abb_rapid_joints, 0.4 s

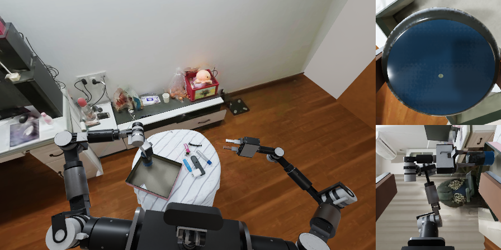R joints -34 47 32 -95 147 44 12, 514 -172 282, 6 100 1, 0 1 -100, 61. L joints -17 62 8 -104 -104 87 -30, 472 312 133, 0 0 -100, -70 -72 0, 63. Camera -72 18 1165, 62 4 -78, 10 -99 3
T_ROB_R: MoveAbsJ [-34.3,47.0,32.0,-95.3,147.4,43.8,12.3], vmax, fine, tool0;
T_ROB_R: g_MoveTo 61.5;
T_ROB_L: MoveAbsJ [-16.8,62.0,8.1,-103.9,-104.3,86.6,-30.3], vmax, fine, tool0;
T_ROB_L: g_MoveTo 63.1;

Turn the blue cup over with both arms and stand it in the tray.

T_ROB_R: g_MoveTo 61.6;
T_ROB_L: MoveAbsJ [-14.7,61.8,9.3,-104.7,-102.1,84.9,-30.8], vmax, fine, tool0;
T_ROB_L: g_MoveTo 22.4;
